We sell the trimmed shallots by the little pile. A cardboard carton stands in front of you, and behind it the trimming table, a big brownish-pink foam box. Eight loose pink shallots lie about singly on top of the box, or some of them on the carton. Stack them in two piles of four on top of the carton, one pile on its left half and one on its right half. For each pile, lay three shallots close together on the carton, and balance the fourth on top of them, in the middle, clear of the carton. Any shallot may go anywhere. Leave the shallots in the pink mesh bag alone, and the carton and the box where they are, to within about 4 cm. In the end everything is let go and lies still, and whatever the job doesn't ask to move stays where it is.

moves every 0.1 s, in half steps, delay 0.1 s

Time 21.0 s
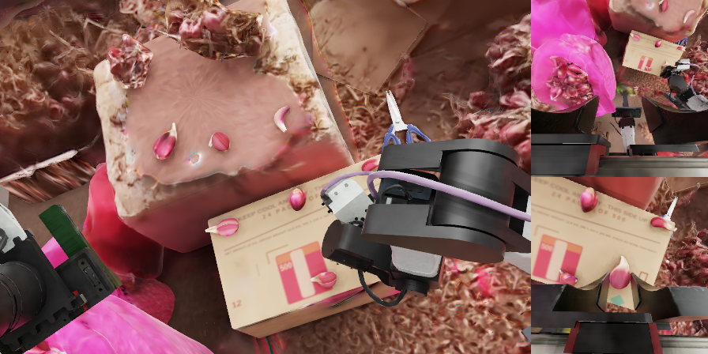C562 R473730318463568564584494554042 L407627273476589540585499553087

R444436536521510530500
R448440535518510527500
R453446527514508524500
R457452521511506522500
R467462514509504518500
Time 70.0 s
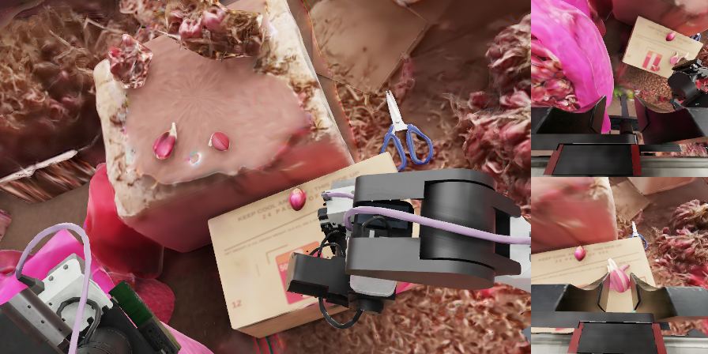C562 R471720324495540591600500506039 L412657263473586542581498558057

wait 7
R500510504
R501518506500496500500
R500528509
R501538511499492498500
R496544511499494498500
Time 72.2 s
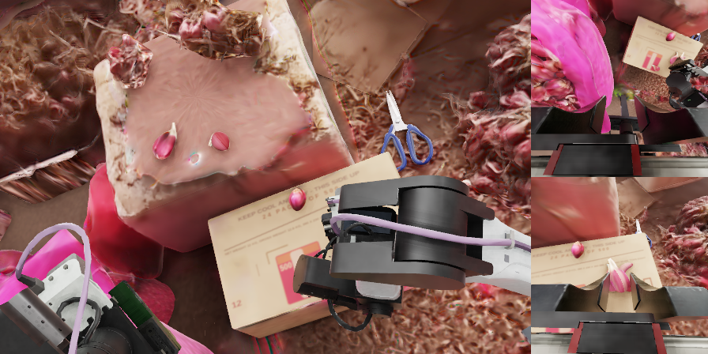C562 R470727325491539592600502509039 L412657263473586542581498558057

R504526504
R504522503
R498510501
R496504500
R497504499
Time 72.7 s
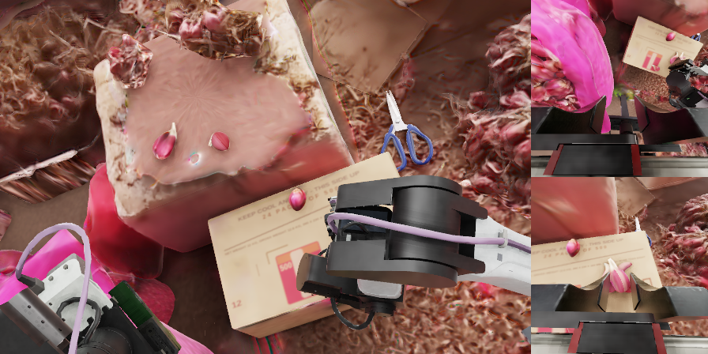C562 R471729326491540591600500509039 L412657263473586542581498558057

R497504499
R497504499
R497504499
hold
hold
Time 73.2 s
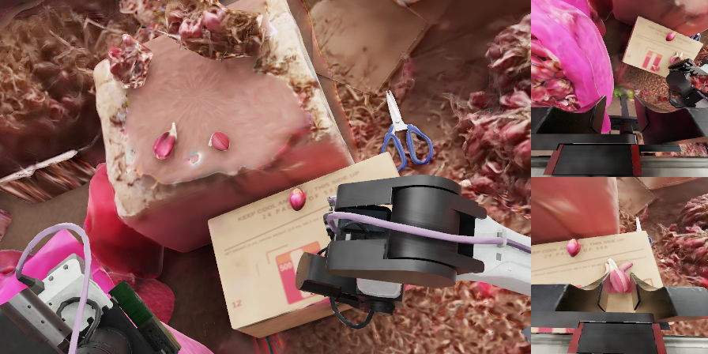C562 R471730326491540591600500510039 L412657263473586542581498558057

hold
hold
R501502497500500500514
R501502497500500500509
R501502497500500500506
hold
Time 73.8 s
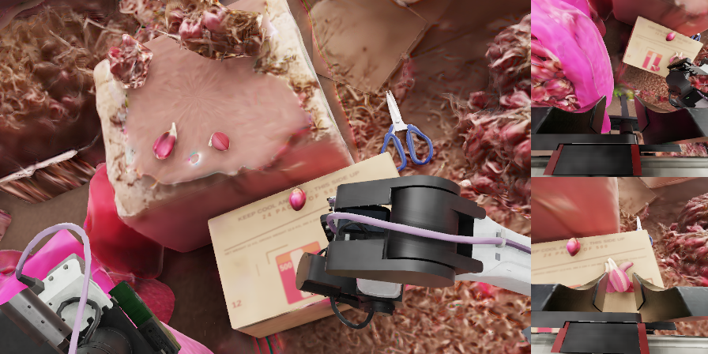C562 R471730326491541591600500510049 L412657263473586542581498558057

hold
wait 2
R495466503502502504500 L495506518501502502500
R487434504502502508500 L489512537501506502500
R489394505500500509500 L473514585507514505505
R487358506499498512500 L458516628513520509505
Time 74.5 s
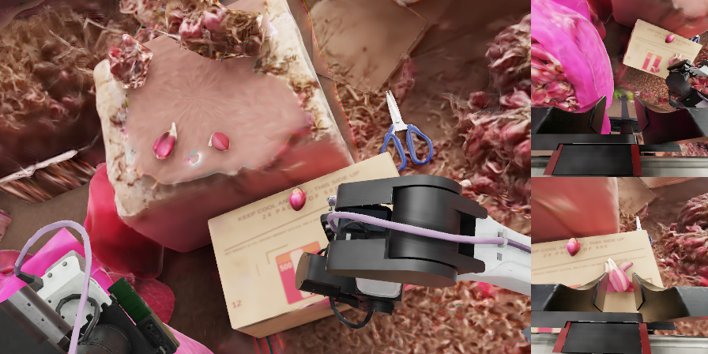C562 R470726326491541591600501510049 L411658267473586543583498556059

R501364511487490506500 L449522659516524510505
R517394516476480496500 L443522673520526514500
R537436520467472483504 L442524680522528514500
R541460515462466477500 L445530683522532514500
R524458513461460479505 L451530685523534511505
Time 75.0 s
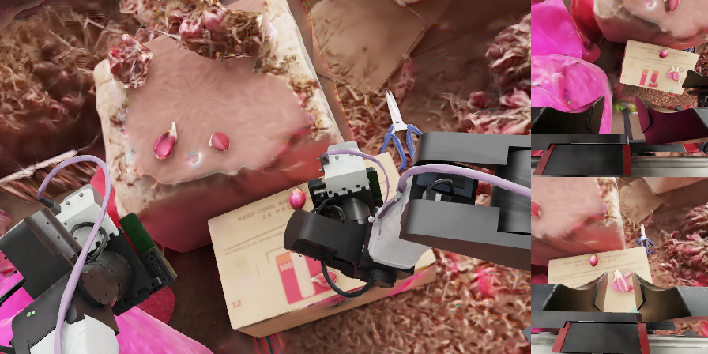C562 R471706330482552584598508516052 L401668295477584550590499544063

R508448512463458483500 L455530685522536509505
R505444511463456485500 L460530685524538508505
R504440512463456485500 L463532683523540506500
R510448506463456483505 L468536679521542505500
R517456503463456478505 L472538674520544504500
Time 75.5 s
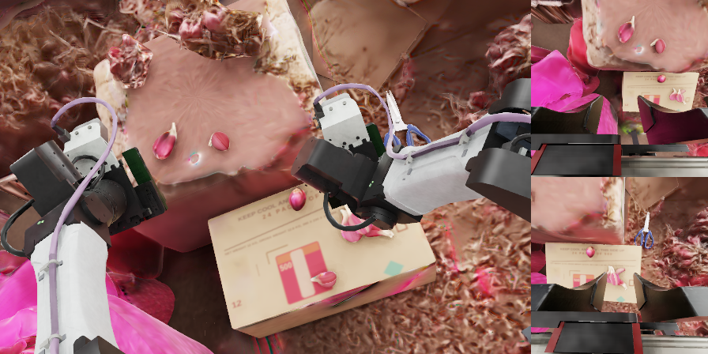C562 R474699335475572564594504533055 L390677327484577561596499527070

R529482486466462477500 L479538662519542502500
R538502472468468476500 L487540649516542501500
R532506471478476482500 L495538625513538500500
R519498480487482491500 L506540602508536498500
R504488494495488498500 L517542572502530495500
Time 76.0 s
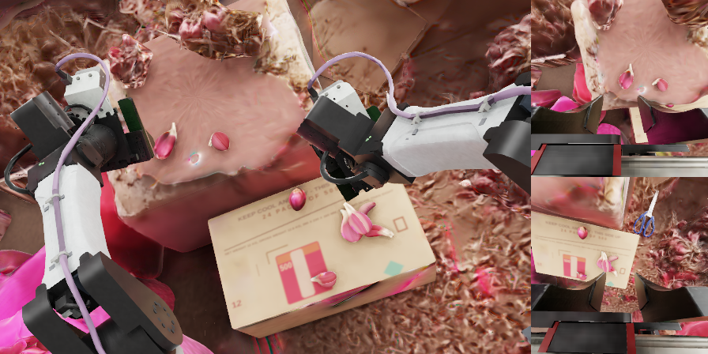C562 R479701333477586546589500545058 L381681356492568573600502509070

R498484501498492501500 L523546556498528492500
R499482503500494500500 L532562529490522489500
R498482505 L540580509484520486500
R496482506 L541576498484516486500
R496482504 L539564498487514487500
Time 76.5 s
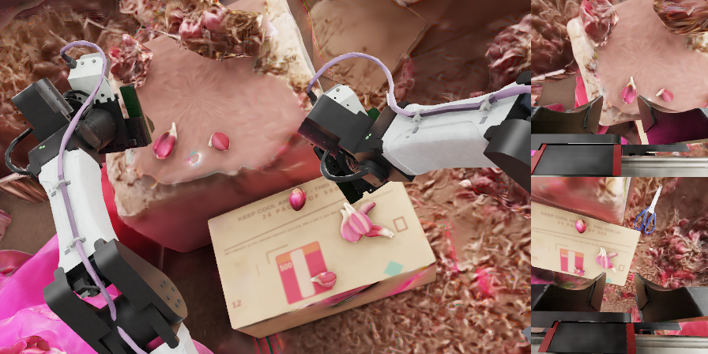C562 R480701333477587544588499548058 L380685362499569572600501501070

R495486503 L535544503493512490500
R496486502 L532534506494510492500
R495486503 L530532507496510493500
R495488503 L530532507496510493500
R496492502 L527532505495510494500
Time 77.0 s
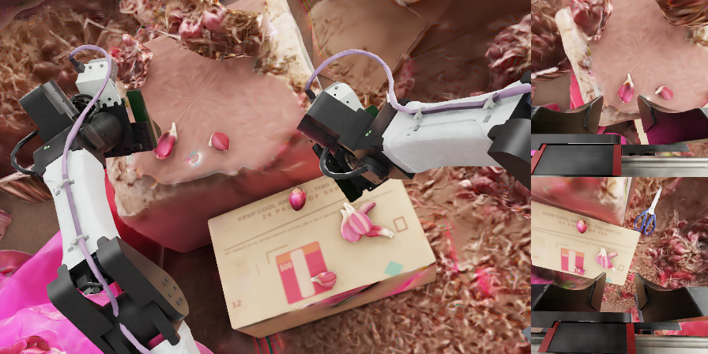C562 R479699333476586544587499549058 L382687362502570571600499499070

L517528503496506496500
L506516499
hold
L497492499
L496492500
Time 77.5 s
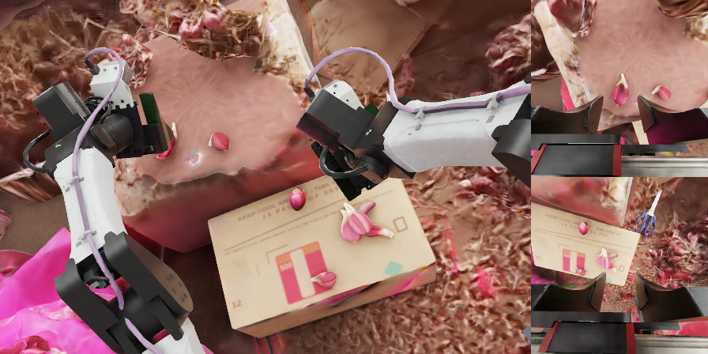C562 R479699333475586545587500549058 L385692362506572569600496496070

L496492500
L496492500
L497492499
L496492500
L497492499
L497492499
L498492501
L498496501500498500500
L498500501500494500500
L492488511501490502500
L485478519504484504500
L490500512499482503500
L499538498490482498500
L503556496490486498500
L503566496490490498500
L499566498493492499500
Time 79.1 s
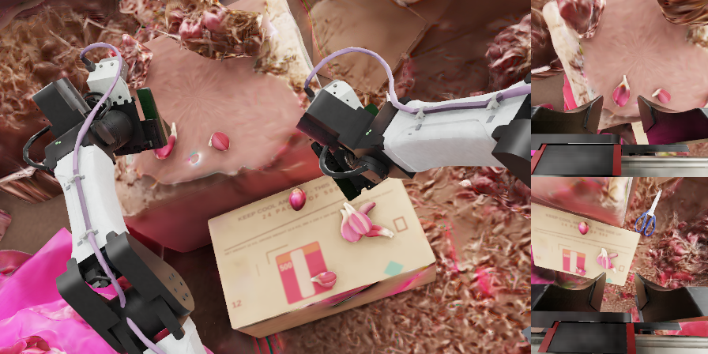C562 R479699333475586545587500549058 L385693362502573569600497501070

L495558503496492500500
L496562502497492499500
L496566502496492500500
L498566501496494500500
L496554504496494502500
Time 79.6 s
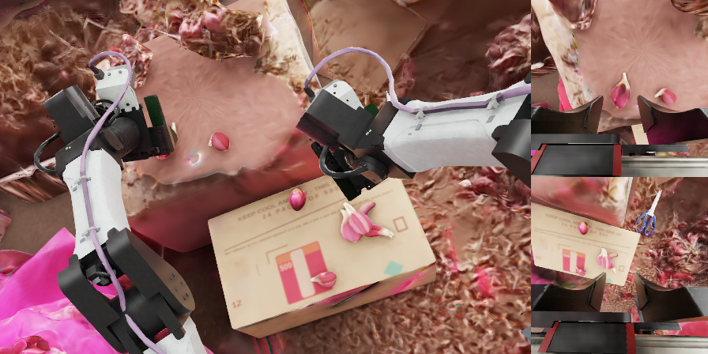C562 R479699333475586545587500549058 L385697362501573569600497502070

L497550504497494499500
L498552501496494500500
L499552498495494498500
L501552497495494498500
L501548497495494498500
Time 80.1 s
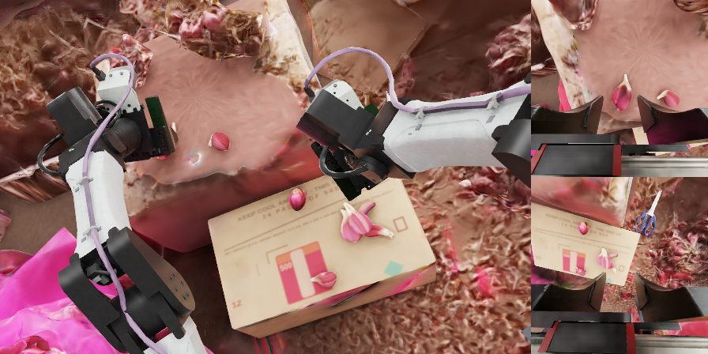C562 R479699333476586545587500549058 L384698363501572570600498501070

L501548497495494498500
L499542498495494498500
L499542498495494498500
L501540497495494498500
L501528497496496500500
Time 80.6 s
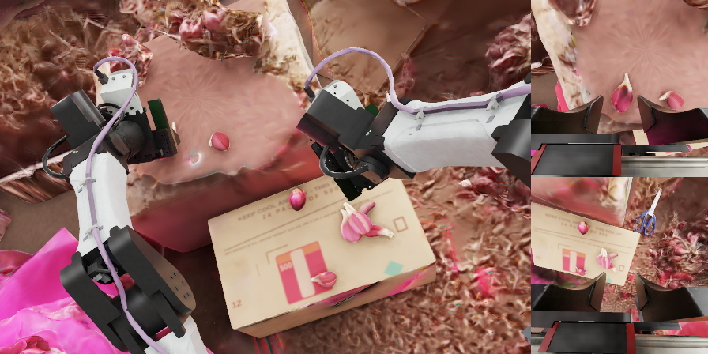C562 R479699333476586544587500549058 L384702363500573568600497503070

L502512499
L499498503
L499494503
L500494500
L500496500
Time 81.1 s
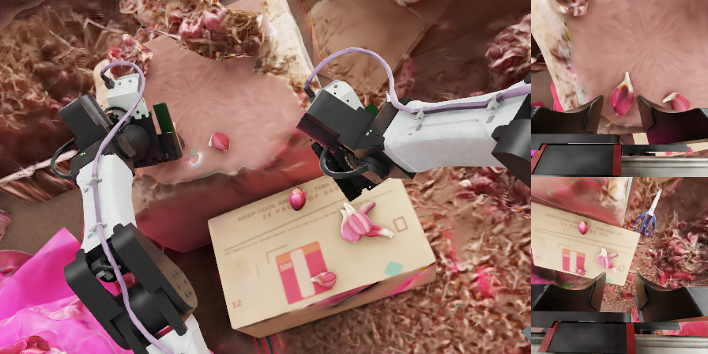C562 R479699333476586544587500549058 L384704362499574567600497504070

L500496500
L500496500
L500496500
L500496500
L500496500
L500496500
L500496500500500500494
L500496500500500500494
L500496500500500500488
L500496500500500500488
L500496500500500500488
L500496500500500500488
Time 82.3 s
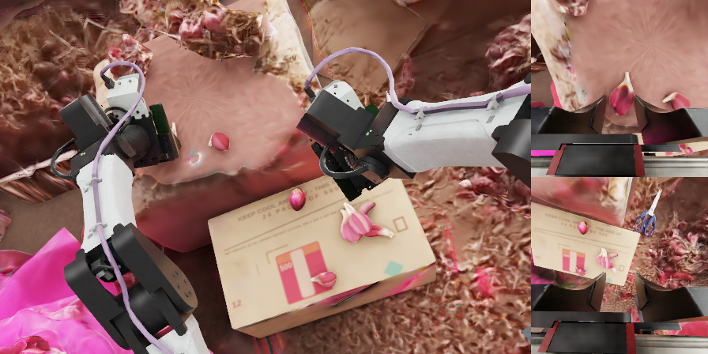C562 R479699333476586544587500549058 L384704362499574567600497504052

L500496500500500500488
L500496500500500500488
L500496500500500500488
L500496500500500500494
L500496500500500500494
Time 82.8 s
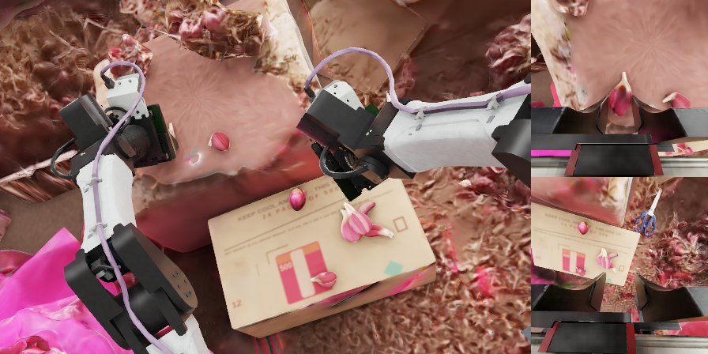C562 R479699333476586545587500549058 L384704362499574567600497504044

L494426510509500505494
L487358520519500511504
L490328512519500511500
L494310501519500511500
L512340470512498505500
